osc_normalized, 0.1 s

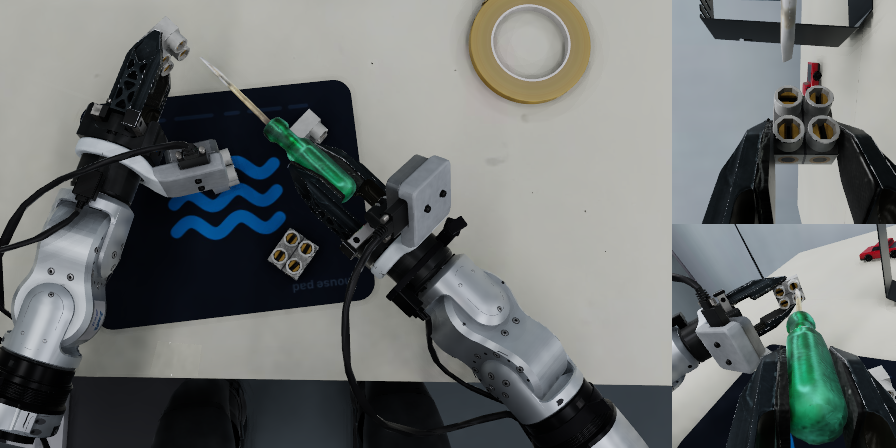R 278 -4 108, 70 71 -6, 63 -65 -42, 23. L 376 125 94, 95 -31 -9, -10 0 -100, 32. Camera 143 4 728, 14 -4 -99, -1 -100 4

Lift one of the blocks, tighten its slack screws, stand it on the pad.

[0.000, 0.000, 0.000, 0.000, 0.000, 0.000, 1.00, 0.000, 0.000, 0.000, 0.000, 0.000, 0.000, 1.00]
